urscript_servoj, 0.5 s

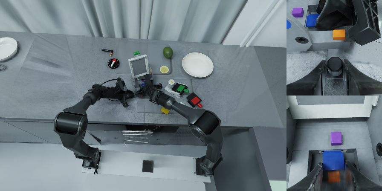R joints 49 111 -79 -40 27 54, 389 40 24, 63 27 -73, 41 -91 1, 27. L joints -5 93 -49 -72 45 111, 333 117 29, 33 -69 -64, -90 -43 -1, 18. Camera -115 28 873, 47 2 -88, 6 -100 1
servoj([0.8612, 1.9448, -1.3848, -0.6962, 0.4678, 0.9454]) # right
rq_move(187) # right
servoj([-0.0870, 1.6144, -0.8495, -1.2594, 0.7937, 1.9423]) # left
rq_move(209) # left

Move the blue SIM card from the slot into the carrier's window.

servoj([0.8794, 1.9012, -1.3098, -0.7491, 0.4596, 1.0151]) # right
rq_move(255) # right
servoj([-0.0786, 1.6169, -0.8473, -1.2588, 0.7865, 1.9326]) # left
rq_move(255) # left
